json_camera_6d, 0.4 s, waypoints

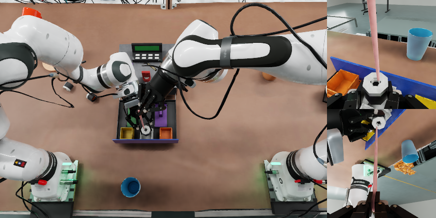R -82 9 754, -58 69 43, 64 72 -28, 7. L -79 97 968, 32 94 15, -94 33 -10, 40. Camera 1033, -1 -36 -93
{"right": {"position": [-0.082, 0.009, 0.754], "rotation": [0.503, -0.111, 0.857, 0.637, 0.718, -0.281], "gripper": 0.007}, "left": {"position": [-0.079, 0.097, 0.968], "rotation": [0.147, 0.113, -0.983, -0.937, 0.334, -0.101], "gripper": 0.040}}

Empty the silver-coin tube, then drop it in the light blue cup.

{"right": {"position": [-0.082, 0.009, 0.753], "rotation": [0.502, -0.111, 0.858, 0.635, 0.721, -0.279], "gripper": 0.000}, "left": {"position": [-0.082, 0.099, 0.967], "rotation": [0.154, 0.114, -0.981, -0.938, 0.330, -0.108], "gripper": 0.001}}
